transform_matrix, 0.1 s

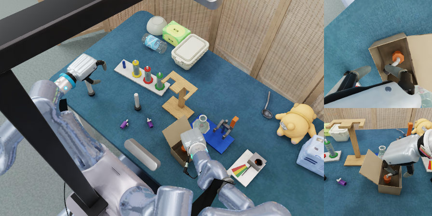R 303 -79 80, -3 -21 -98, 49 85 -20, 29, tips 3 73 131, 5 125 138, -7 87 84, -25 86 81, -44 91 80. L 276 380 200, 48 -25 -84, 87 19 44, 42, tips -1 62 137, 1 126 145, 11 83 87, 29 84 82, 48 90 80. Camera -112 -302 1196, 38 34 -86, 67 -74 0
right matrix: -0.872 0.489 -0.031 0.303 0.484 0.850 -0.210 -0.079 -0.077 -0.198 -0.977 0.080; gripper: 0.029; thumb: 0.003 0.073 0.131; index: 0.005 0.125 0.138; middle: -0.007 0.087 0.084; ring: -0.025 0.086 0.081; little: -0.044 0.091 0.080
left matrix: -0.054 0.875 0.482 0.276 0.950 0.194 -0.246 0.380 -0.308 0.444 -0.841 0.200; gripper: 0.042; thumb: -0.001 0.062 0.137; index: 0.001 0.126 0.145; middle: 0.011 0.083 0.087; ring: 0.029 0.084 0.082; little: 0.048 0.090 0.080

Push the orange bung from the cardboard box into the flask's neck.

right matrix: -0.930 0.365 0.038 0.296 0.354 0.919 -0.173 -0.085 -0.098 -0.147 -0.984 0.079; gripper: 0.026
left matrix: -0.053 0.875 0.481 0.276 0.950 0.193 -0.246 0.381 -0.308 0.444 -0.841 0.200; gripper: 0.040; index: 0.001 0.127 0.145
